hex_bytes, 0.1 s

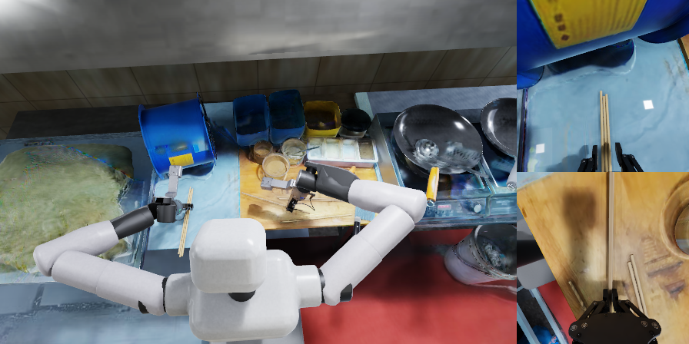R 100 1165 510, -17 98 6, 33 0 94, 5. L -321 1158 512, 2 91 42, 100 0 -4, 29. Camera 1193, -2 87 50, 100 2 0

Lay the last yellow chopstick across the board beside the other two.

7D380E7F580E8057CCFFF80080080080080080097B
